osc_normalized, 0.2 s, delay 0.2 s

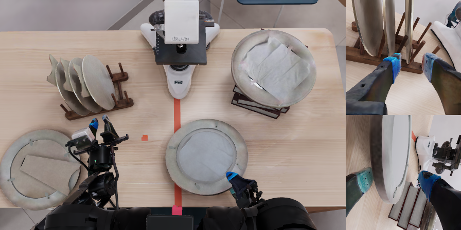R 145 -145 80, 74 53 -42, 34 25 91, 58. L 317 211 118, 97 11 -20, 18 -92 35, 26. Camera 7 3 998, 34 1 -94, -2 -100 -1

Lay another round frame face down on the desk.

[-0.002, 0.003, -0.069, -0.123, 0.178, 0.011, -0.51, 0.000, 0.000, 0.000, 0.000, 0.000, 0.000, 0.48]
